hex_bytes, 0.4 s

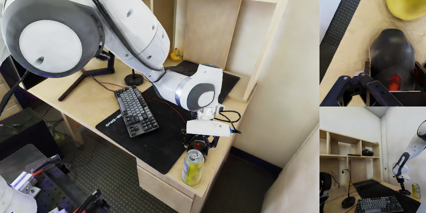R 145 616 449, -4 97 -25, -99 -1 13, 67. Camera 629, 0 64 76, 100 0 0

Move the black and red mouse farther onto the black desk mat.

7FF8206448008008007F0
